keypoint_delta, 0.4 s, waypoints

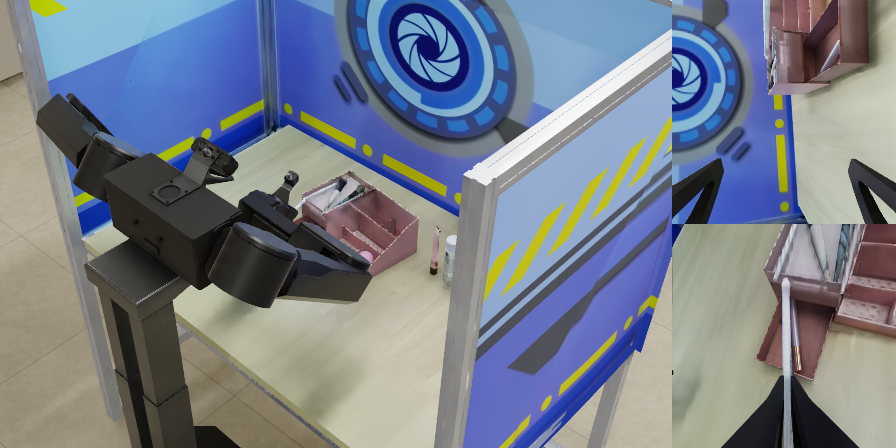R -127 1371 1708, 22 73 65, 85 19 -50, 5. L -273 1384 1819, 95 19 24, -17 98 -9, 97. Camera 1513, 0 63 78, 100 0 0

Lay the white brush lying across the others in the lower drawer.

R492514496498505495489504500 L500500500
